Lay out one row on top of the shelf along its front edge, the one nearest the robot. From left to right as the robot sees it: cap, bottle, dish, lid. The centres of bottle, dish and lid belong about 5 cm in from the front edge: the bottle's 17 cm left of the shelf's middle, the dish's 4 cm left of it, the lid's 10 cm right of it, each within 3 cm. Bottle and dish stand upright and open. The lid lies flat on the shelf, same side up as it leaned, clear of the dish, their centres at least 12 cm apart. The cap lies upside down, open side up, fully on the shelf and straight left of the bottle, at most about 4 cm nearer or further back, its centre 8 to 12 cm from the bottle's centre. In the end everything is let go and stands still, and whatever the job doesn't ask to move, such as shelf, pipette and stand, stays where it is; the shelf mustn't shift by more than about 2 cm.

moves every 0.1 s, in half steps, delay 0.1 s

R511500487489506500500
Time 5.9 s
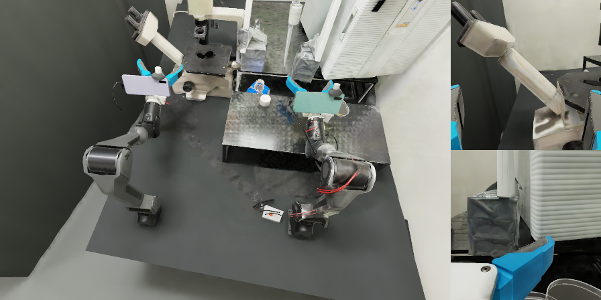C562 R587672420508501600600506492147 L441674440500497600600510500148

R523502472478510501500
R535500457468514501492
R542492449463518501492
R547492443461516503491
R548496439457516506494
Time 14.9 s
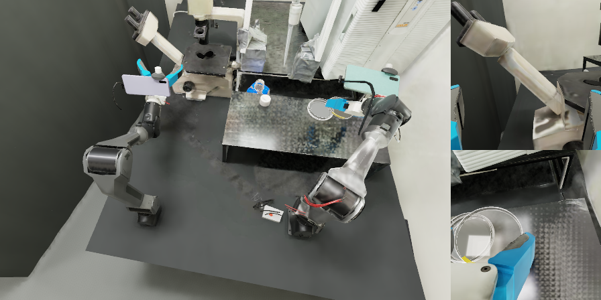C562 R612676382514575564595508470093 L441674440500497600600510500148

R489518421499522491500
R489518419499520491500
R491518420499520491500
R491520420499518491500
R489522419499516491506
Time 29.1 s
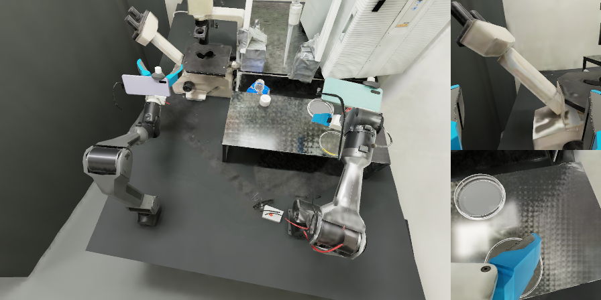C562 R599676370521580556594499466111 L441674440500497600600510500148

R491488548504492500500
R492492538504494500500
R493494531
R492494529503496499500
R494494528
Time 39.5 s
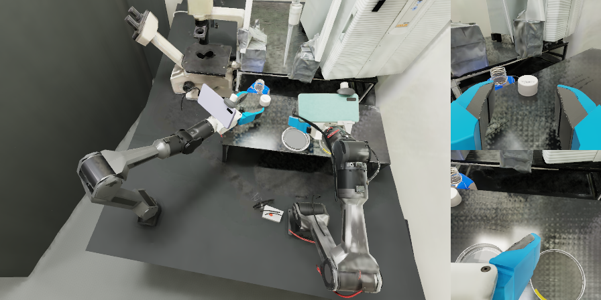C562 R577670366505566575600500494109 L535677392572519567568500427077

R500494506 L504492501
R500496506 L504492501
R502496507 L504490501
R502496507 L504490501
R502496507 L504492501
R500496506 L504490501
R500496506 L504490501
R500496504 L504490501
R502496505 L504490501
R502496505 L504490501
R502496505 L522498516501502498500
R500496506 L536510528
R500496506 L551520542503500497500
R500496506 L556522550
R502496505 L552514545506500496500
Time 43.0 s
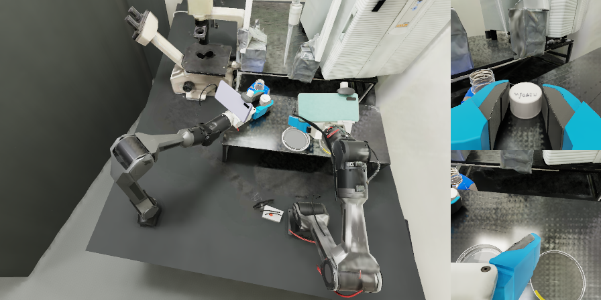C562 R577669366505566575600500494109 L549685404572518567568500427040

R500496504 L496442494
R500496504 L492426493504500495500
R500496504 L492424493505500493500
R500496504 L492430493504500495500
R500496504 L496452494
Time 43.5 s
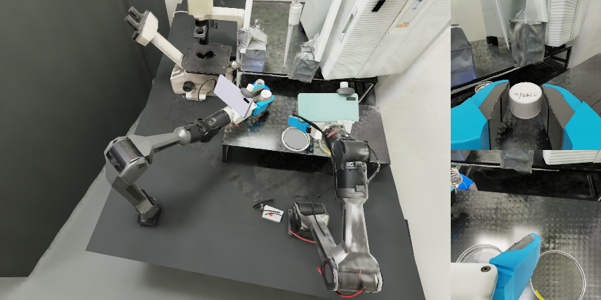C562 R577669366505566575600500494109 L548676403572517567568500427040

R501496503 L498472495
R503496503 L497482497
R503496503 L497484497
R500496504 L497482497
R499496504 L497482497
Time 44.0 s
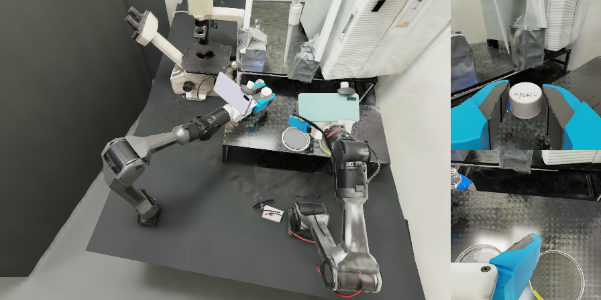C562 R577669366505566575600500494109 L548675403572517567568500427040

R497496503 L497482497
R497496503 L497480497
R497496503 L497480497
R499496504 L499480497
R499496504 L499480497
R499496504 L497480497
R499496504 L497480497
R499496504 L480480473496502488500
R499496504 L461478449488502481500
R499496504 L464480453488502481500
R500496504 L459482451487500478500
R501498503 L453482442485500477500
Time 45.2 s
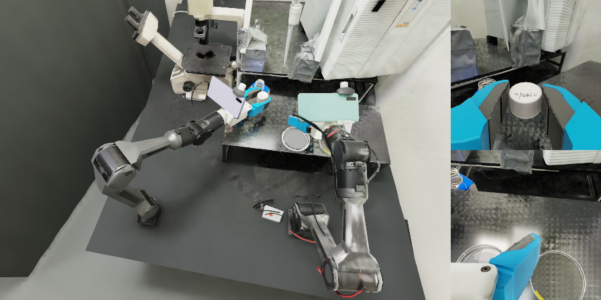C562 R577669367505566575600500494109 L543674396574516566567489427040

R501498503 L450484439483502477500
R492500516503496499500 L450482435482502474500
R481502529504492500500 L449482430480502473500
R476502536504490500500 L450484435482502474500
R469508544504488500495 L450486433480502473500
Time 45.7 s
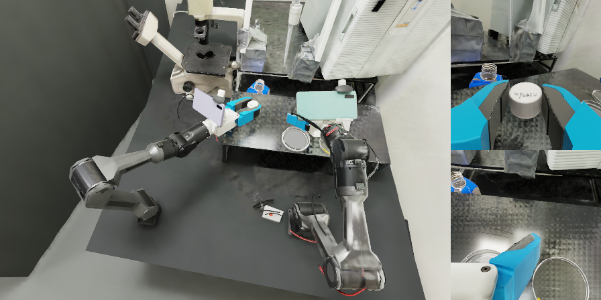C562 R574668370502564577600500497109 L532672383576514564565469430040

R462514552503486499495 L449490430477504475500
R460516551502486501493 L452490433479504477500
R458516557504486500492 L452494433479504477500
R451516563506486500492 L448500432478502479500
R457516554504488500494 L456504445479502482500
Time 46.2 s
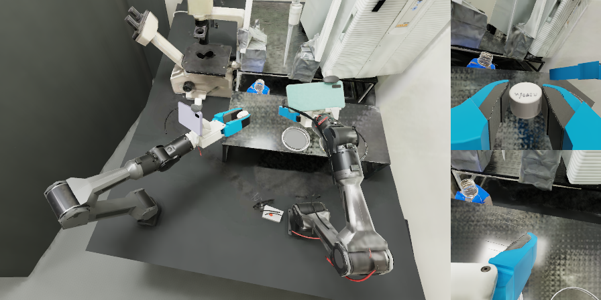C562 R566671382494563578600500508097 L522669370579510561557449435040

R458512557506488500492 L473506469455498466500
R456512561506488500493 L488504485428494446500
R462510552504490501500 L494504493430494447500
R457510554504490501493 L492504497422492439500
R451506559506488500495 L495504496413492434500
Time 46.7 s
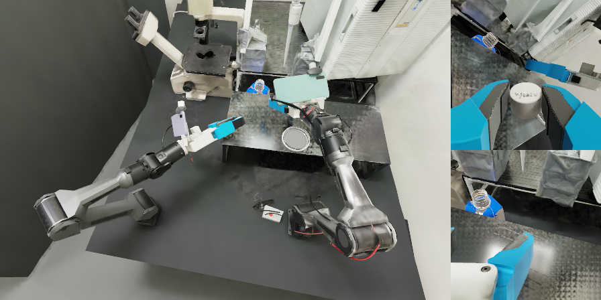C562 R558675393489561578599500514086 L519670366579510561539416463040

R455500554508490501500 L495502496423494442500
R453498557508490501492 L494502498417492437500
R451498563508490501495 L497502497407492429500
R462496552508492501500 L494502498423492442500
R467496543508494501495 L494502498415492435500
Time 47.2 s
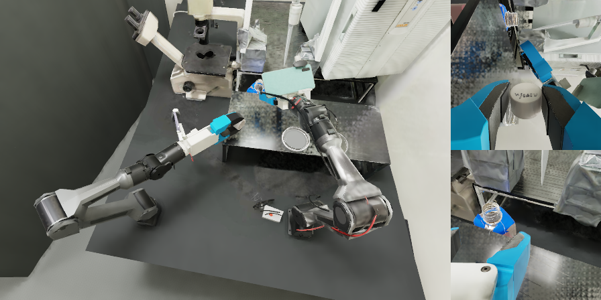C562 R548677405483558580598500521078 L520669366579511561498402521040

R468496540506494500495 L494504498405492427500
R477494528506496502500 L494502498387490414500
R488494515 L494504498380490409500
R495492507 L496520499405492429500
R497494503 L494534498430494447500
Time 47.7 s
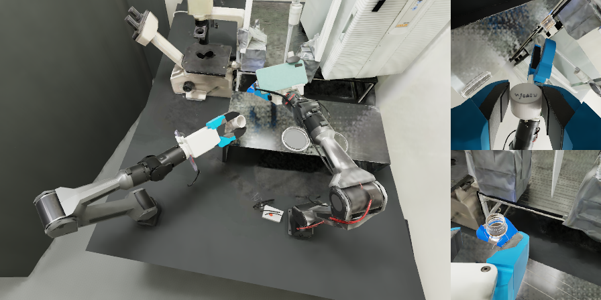C562 R545677410481556581597500523074 L520670366579511560452451573040

R497496501 L496546499449494460500
R497496501 L499550497455496466500
R497496501 L500546500460496468500
R497496501 L498540499462496469500
R497496501 L498532499472498477500
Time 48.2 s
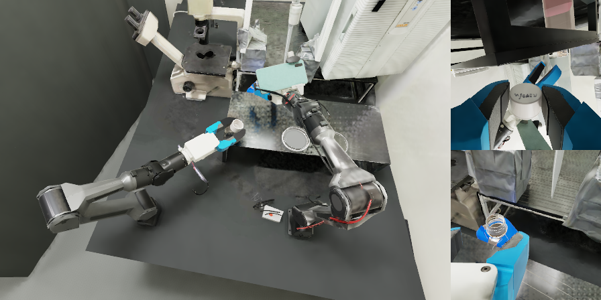C562 R545677410481556581597500523074 L519679366579512560441489580040

R497496501 L501526498481500482500
R497496501 L501528496491500490500
R497496501 L499530497496500494500
L498522499499500497526
L496512500499500497526
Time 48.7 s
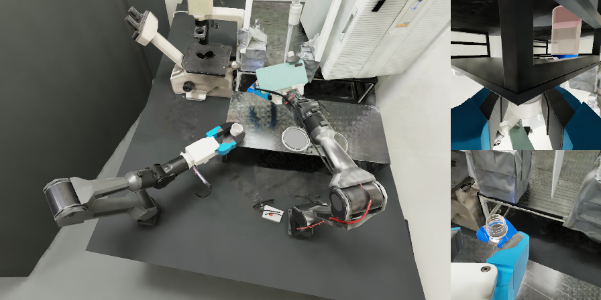C562 R545677410481556581597500523074 L519685365579512559440499580051

L498504499499500497515
L498504499
L498506499
L496506499
L496506499
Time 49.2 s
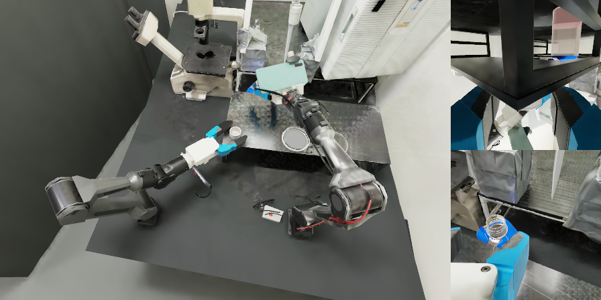C562 R545677410481556581597500523074 L519685365580511559440500580066

L484494490
L473482481
L458470470
L453468466497500503500
L463478474
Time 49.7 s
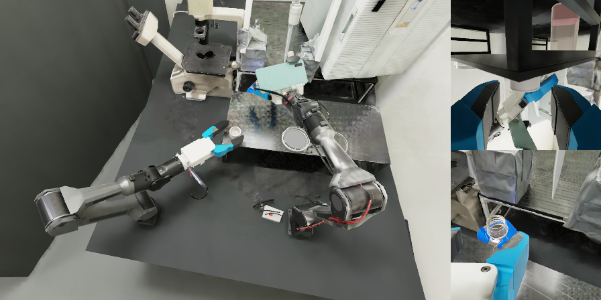C562 R544677410481556581597500524074 L514680362580511560440500580066

L470478476
L473472481
L474470484
L477472487
L483478489
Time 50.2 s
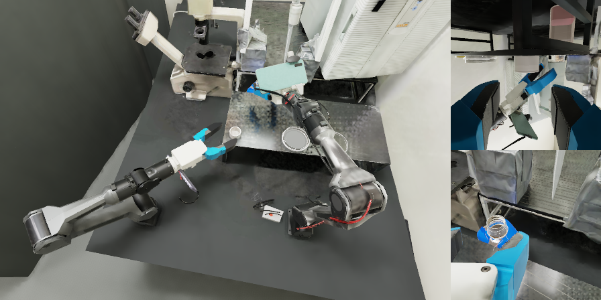C562 R544677410481556581597500524074 L509676357580514559441500581066

L484480492
L486480493
L486478493
L485478494
L485480494
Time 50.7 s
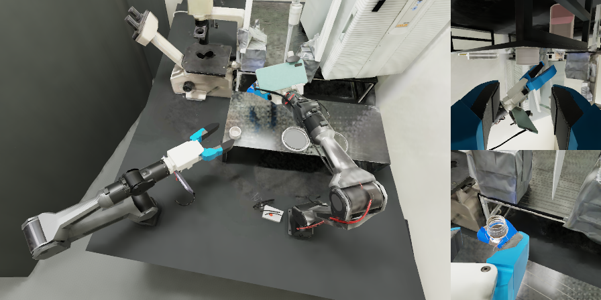C562 R544677410481556581597500524074 L507674355580514558441500581066

L489484496
L492486499
L494488500
L495488502
L495488502
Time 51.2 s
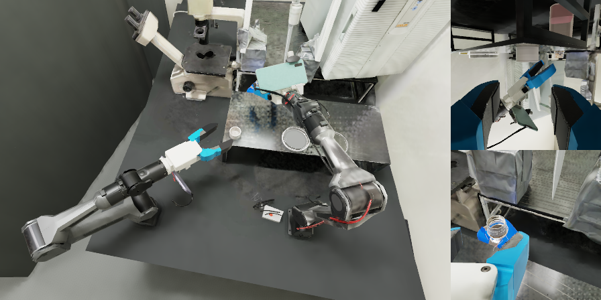C562 R544677410481556581597500524074 L506673354580514558441500581066

L495488502
L495488502
L495488502
L495488502
L495488502
L496488500
L497490501
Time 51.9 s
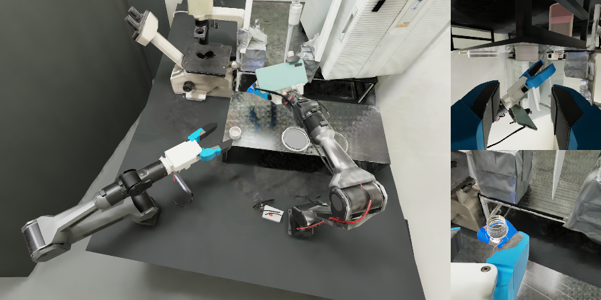C562 R544677410481556581597500524074 L505673355580513559441500581066

L497492501
L497494501
L498496499
L498496499
hold
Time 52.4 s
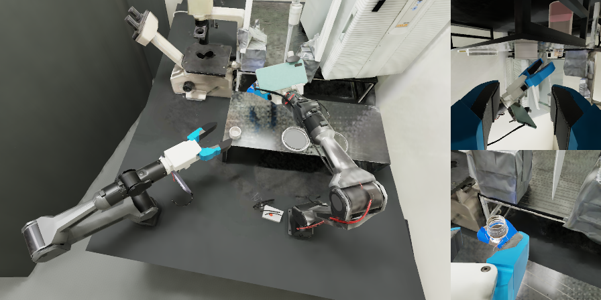C562 R544677410481556581597500524074 L505672355580513559441500581066

hold
hold
R496512516
R490522533
R485534548
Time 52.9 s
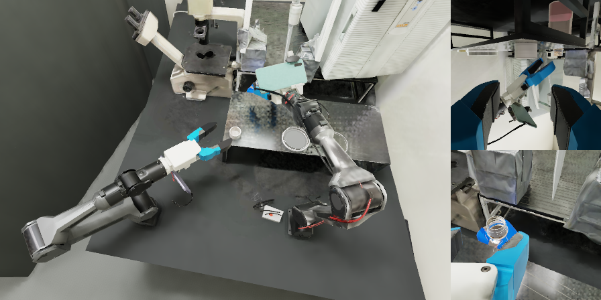C562 R544678412480555581597500524074 L505672355580513559441500580066

R482540555498500499500
R486536550
R489528541
R493520531
R493514525
